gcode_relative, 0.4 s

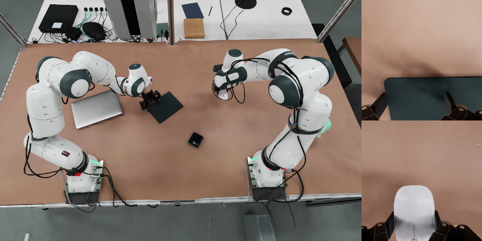R 454 -314 82, 0 0 -100, 19 -98 0, 62. L 395 143 2, -18 -19 -96, 62 -78 4, 90. Camera -292 -11 1208, 44 -2 -90, -3 -100 1

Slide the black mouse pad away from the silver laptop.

T1 G91 G1 X0.0 Y0.0 Z0.0 A0.0 B0.0 C0.0 S22.5
T2 G91 G1 X17.4 Y-15.4 Z-0.2 A-0.1 B-0.1 C-4.0 S89.5
